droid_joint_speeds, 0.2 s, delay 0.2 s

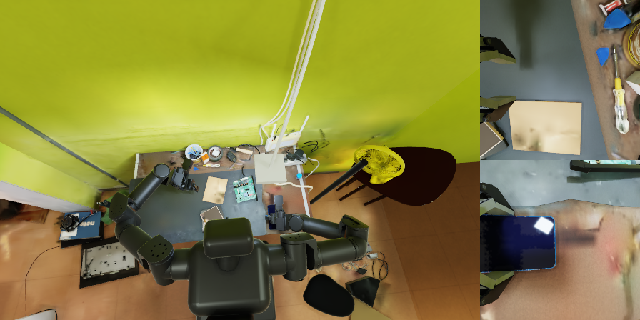R joints -26 -76 80 -129 -104 11 -55, 221 -259 8, 24 -1 -97, -2 -100 0, 78. L joints -58 51 -70 -85 129 68 49, 394 225 75, -4 -17 -98, -21 -96 18, 49. Camera 13 -34 1352, 40 -2 -92, -5 -100 1

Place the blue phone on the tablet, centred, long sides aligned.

[-0.03, -0.10, -0.03, -0.14, -0.07, 0.02, -0.05, 0.36, 0.00, 0.00, 0.00, 0.00, 0.00, 0.00, 0.00, 0.54]
